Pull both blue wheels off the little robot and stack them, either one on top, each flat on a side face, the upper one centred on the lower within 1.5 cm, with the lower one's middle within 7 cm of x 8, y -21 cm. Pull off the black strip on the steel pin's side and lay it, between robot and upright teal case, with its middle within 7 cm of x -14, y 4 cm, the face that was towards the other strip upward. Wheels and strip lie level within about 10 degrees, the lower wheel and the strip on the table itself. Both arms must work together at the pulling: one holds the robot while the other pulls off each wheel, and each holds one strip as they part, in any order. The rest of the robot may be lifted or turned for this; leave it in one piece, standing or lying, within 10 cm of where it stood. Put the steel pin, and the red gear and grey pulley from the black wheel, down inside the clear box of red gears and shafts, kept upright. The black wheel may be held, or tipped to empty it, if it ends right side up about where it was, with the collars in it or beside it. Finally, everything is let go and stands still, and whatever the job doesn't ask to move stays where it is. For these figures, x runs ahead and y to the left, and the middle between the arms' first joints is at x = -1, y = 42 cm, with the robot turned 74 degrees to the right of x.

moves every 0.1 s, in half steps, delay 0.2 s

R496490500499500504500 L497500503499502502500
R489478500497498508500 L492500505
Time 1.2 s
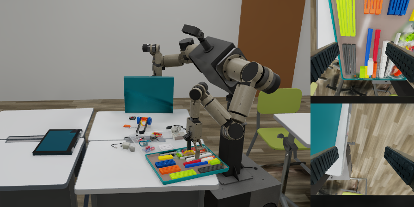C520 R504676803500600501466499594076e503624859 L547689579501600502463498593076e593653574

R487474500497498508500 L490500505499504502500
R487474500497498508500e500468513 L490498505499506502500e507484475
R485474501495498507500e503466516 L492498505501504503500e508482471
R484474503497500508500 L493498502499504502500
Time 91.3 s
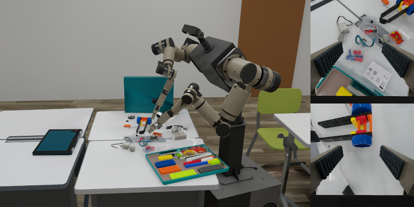C520 R496692707460591507517500598064e520581753 L497680631447573543563500577067e587663606

R492516504
R492516504e480524508
R490522503e478532509
R496522500500498500500
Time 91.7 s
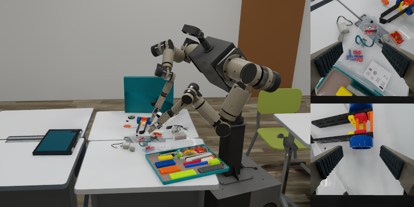C520 R493696708460591507517500598064e519584752 L497680631447573543563500577067e587663606

R493518502
R493516502
R497510501501500498477e487516506
R499502502501500498477e489512507
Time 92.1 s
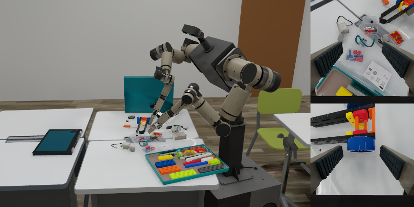C520 R492701708459591507517500599064e516589753 L497680631447573543563500577067e587663606

R502500501500500500483
R500500500500500500494
R500500500500500500494
R500500500500500500494
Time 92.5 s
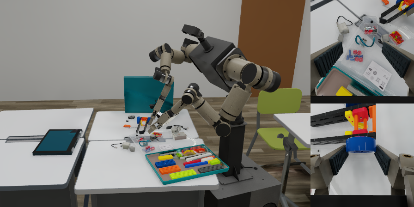C520 R491701709460591507517499599048e515590754 L497680631447573543563500577067e587663606

R500490504500500500504
R501478509
R501474509
R499474504497498501500 L497498509492506510495
R496474500494496500500e478486524 L493498519487512519495
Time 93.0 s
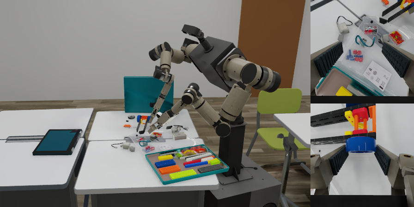C520 R492698710460591507516499599048e514588755 L497680631447573543563500577067e587664606

R496480500496496500500e477494523 L496500518490512516500
R492484497487488501500 L494500517489512517500
R486484493478480502500 L492500523485514522500e520516516
R488488498487488501500 L496502516491510512500e511510517
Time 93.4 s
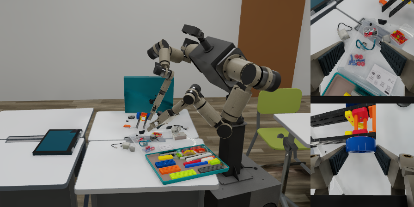C520 R491694710459591501512504599048e511584759 L496679635442570542568514572062e589666607

R488492498487488501500 L496500518491510514500
R483492494480480501500 L491498524485514522500
R488494498487488501500e474494535 L496502516491508514500
R486494497485488501500 L496502516491508514495
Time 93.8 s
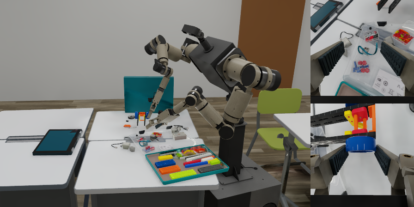C520 R488691709459590484499518598048e505579767 L494679639436565541572530563062e593669609

R484492492478480501500 L491498524485514522495
R487494500487488501500 L496502516491510514500
R488496498487486501500 L496502516491510514500
R484492492478480502500 L492498523485514522500
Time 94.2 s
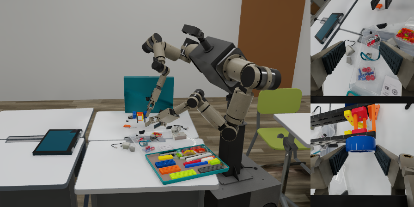C520 R485690707460586468488530595048e499577776 L493679643431560541571544554059e597671609

R490496498487488501500 L496502516491510514500
R490496498487488501500 L496502516491510514500
R483492494478480502500 L492498523486514520500
R487496500485488501500 L496502516490508511500
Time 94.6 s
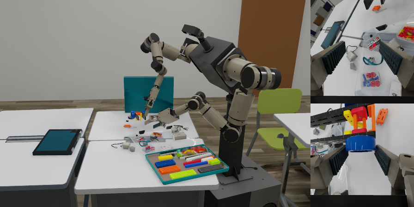C520 R482688706463580453476541588048e494579784 L491678647428554542569557544058e600673609

L496502516489508513494
L491500524485514522494e516504478
L496502516491510514500e511502476
L497502514491510514500
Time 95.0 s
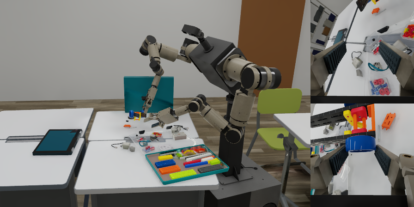C520 R480688706467576444469548582048e490583793 L489678651424548544563570533055e603674607

L492498523485514522500
L496502516491510514500
L496502516491510514500
L492500523485514522500
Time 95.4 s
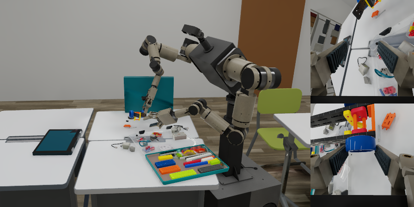C520 R480688706467576444470548582048e490583793 L488678655422542547556580521053e605674604

L494502515491508514500
L494502515491508514495
L494498523486514520495e496492471
L496502516489510513500e494492475
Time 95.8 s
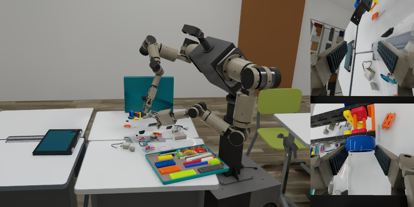C520 R480688706467576444469548582048e490583793 L487677659421536550547588510053e606674601

L495502513489508513500
L493500519489512517500
L494500517490510516500
L495500513489508513500
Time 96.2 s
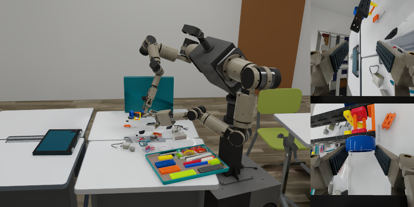C520 R480688706467576444469548582048e490583793 L485677663421530553535594499049e605673597

L494500515491510514495
L494500515491510514495
L496500511491506512500
L497500509494506511500
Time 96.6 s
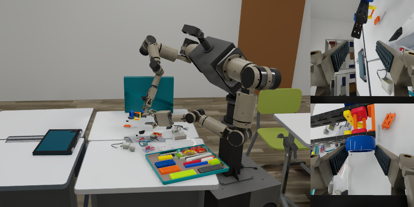C520 R480688706467576444469548582048e490583793 L484677666422526557524596490047e603671594

L497500509495506509500
L497500509493506508500
L497500509493506508500
L497500508495504507500e498502506
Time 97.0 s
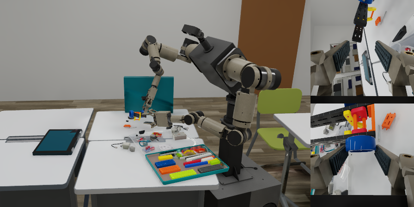C520 R480688706467576444469548582048e490583793 L483677669423523560516597484045e602670593

L498500506495504507500e501504509
L498500506498502506500
L498500506499502504500
L500500506497504503500
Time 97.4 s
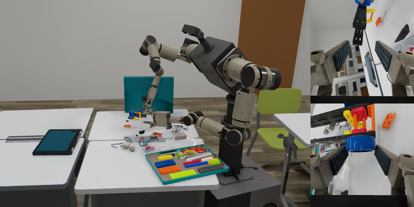C520 R480688706467576444469548582048e490583793 L483677670424521561510597480045e601669593

L499500504496504505500
L499500504496502505500
L499500504497502503500
L499500504499502504500
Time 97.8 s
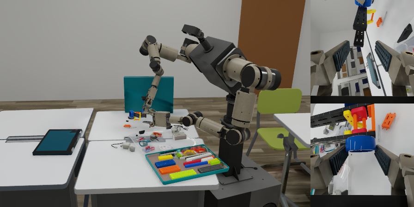C520 R480688706467576444469548582048e490583793 L482677671425520563506597478045e600669592

L499500504496502505500
L498500506496504505500
L498500506
L499500504497502503500e500502506
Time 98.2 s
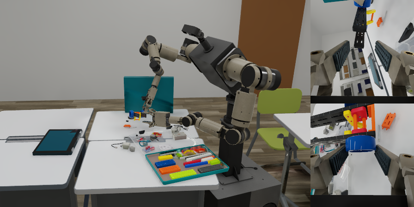C520 R480688706467576444469548582048e490583793 L482677672425519564503597475045e599668592

L499500504496502505500
L499498504499502504500
hold
hold
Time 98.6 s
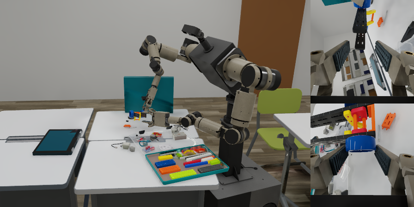C520 R480688706467576444469548582048e490583793 L482676673426518565500596473045e598668592

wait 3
L490502509497500501500
L483502517497498503500
L484500520497496501500
L484502520497496501500
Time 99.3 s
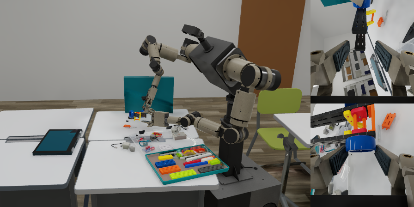C520 R480688706467576444469548582048e490583793 L480677675426518564499596472045e597668594

L483500517
L486500514500498500500
L488500510e496504528
L488502510e494502523
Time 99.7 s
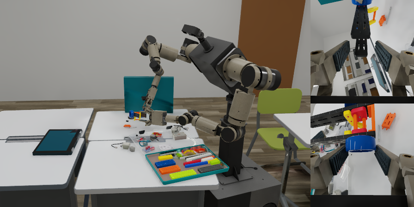C520 R480688706467576444469548582048e490583793 L477677678424518562498596470045e595669601

L491502507
L497500503500500500460
L499500502500500500460
L500500500500500500466
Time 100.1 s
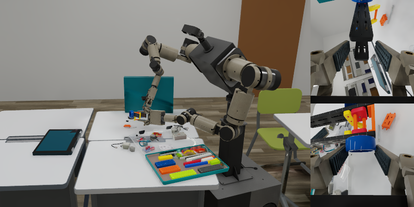C520 R480688706467576444469548582048e490583793 L475678680424518562499596470039e594669604

L500500500500500500477
L500500500500500500477
L500500500500500500477
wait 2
R506500502
R511500504
R510502502
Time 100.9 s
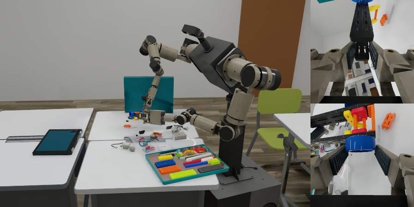C520 R480688706466576444469548582048e490583793 L475677680424518562499596470023e594669605

R508502501
R509500503
R509500503
R508502503
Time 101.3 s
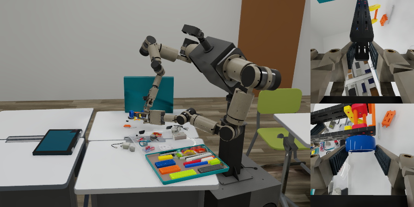C520 R482688707466576444469548582048e489584793 L475677680424518562499596470023e594669605

R506502502
R506500502
R508500503
R506502502 Le505504510
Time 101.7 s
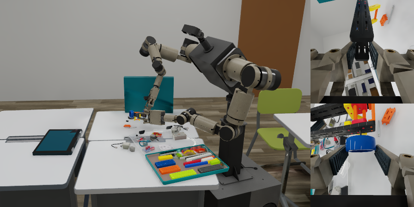C520 R484688707467576444469548582048e489585793 L475677680424518562499596470023e594669605

R506502502 Le504504512
R506500502
R504500501
R504500501e495514509
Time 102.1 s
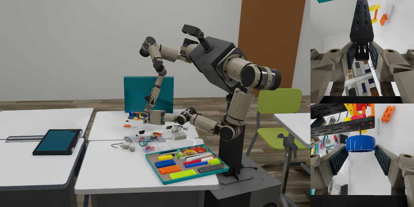C520 R485688708467576444469548582048e489585794 L475677680424518562499596470023e595670606

R504500501e495514509
R504502500
R504502501
R506500502
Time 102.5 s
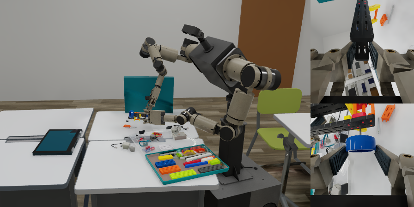C520 R486688708467576444470548582048e488587795 L475678680424518562499595470023e595670606

R506500502
R504500501
R504500501
hold
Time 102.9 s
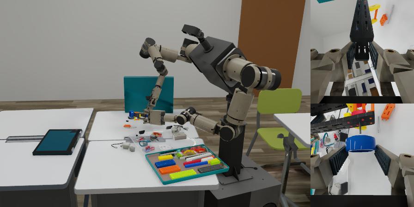C520 R487688708467576444469548582048e488587795 L475678680424518562499595470023e595670606

Re498508506
Re498508506
hold
hold
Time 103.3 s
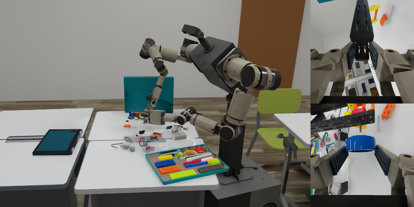C520 R487688708467576444469548582048e488588795 L475678680424518562499595470023e595670606

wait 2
R496500499503496503500 L507492494504498495490
R494500500505490508500 L515484488510496491490
R494500500507488511500 L516482487512496490490
R494502500505488508500 L516484485512498490490
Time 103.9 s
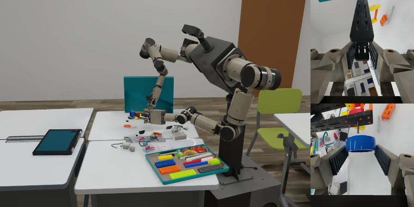C520 R487688708466576444467546582048e488588795 L476676679424519562501596473023e596670606

R494502500504492506500 L512488490511498493490
R493500502504492508490 L512488490510498491490
R496500500505490510504e499504502 L516484487510498489490
R494502500505488510500 L514482484512496490490
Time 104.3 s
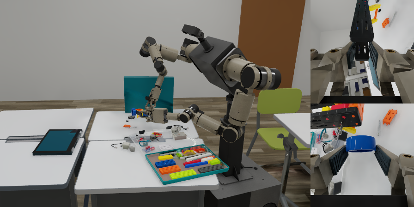C520 R486689708466576444458540581048e489585793 L479673677424519562509598481023e599672606

R494502500505488508500 L516484485512496490490
R495500502506492507500 L512488490509498493490
R496500500504492508500 L510488489510498491490
R494500500505490510500 L516484487512498490490
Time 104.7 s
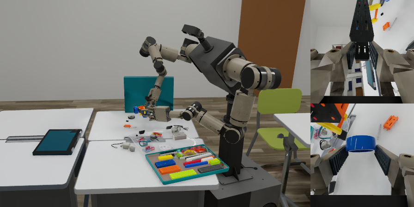C520 R484689708465576445448534579048e489585793 L482670674424519562517598490023e602673606

R494502500505488508500 L516484487512498490490
R494500500505488508500e499500502 L516484487513496488490
R493500502504492508500 L510486489509496493490
R492500499507488511500 L510488489515496488490
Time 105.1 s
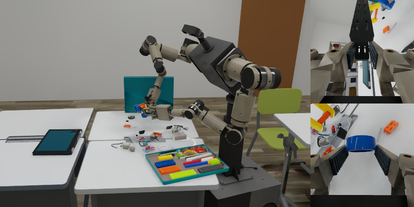C520 R483689708465575445440527575048e490583791 L486666671424520562525597499023e604674605

R489502500511480517500 L516486487522494480490
R491500501506486513500 L512488491516496487490
R491500501508484514500 L506492496516496485490e501500498
R487502500512476519500 L507492494525494477490e500500504
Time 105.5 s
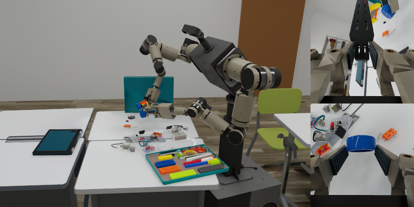C520 R481689708464575445430517569048e491582790 L488664669424521562534593511023e606675607

R485502501511476521500e502498494 L504494495525492477490
R485502501511476521500e501500498 L501498498526492475490
R485502499512476519490 L500498500528492476490
R485502501514476520504 L500498500527492478490
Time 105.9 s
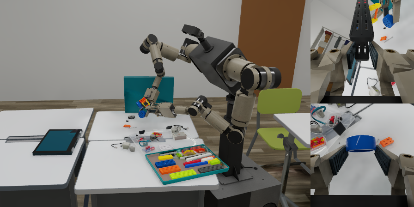C520 R478689708462574444418501557048e492580788 L489662668425522562548583529023e606675610

R485502501513476522500 L500500500526492475490e497500514
R487502501513476522490e502498494 L500500500526492475490e496498511
R487502501514476520504e501498496 L500498500525494477490
R485502499512476519500 L500500500526492475490
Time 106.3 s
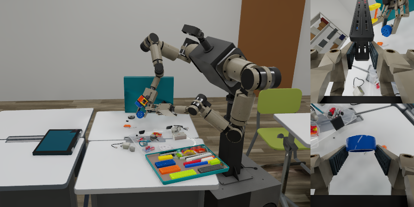C520 R475690708461574445410482539048e494578785 L490662668425523562560564548023e605675615

R485500499513476522500 L498498499526492475490
R487502501514478520490 L500500500527492478490e496498505
R487502501514476520490e500502500 L500498500527492478490e498500499
R485502499513476522504e496506505 L500502500526494475490
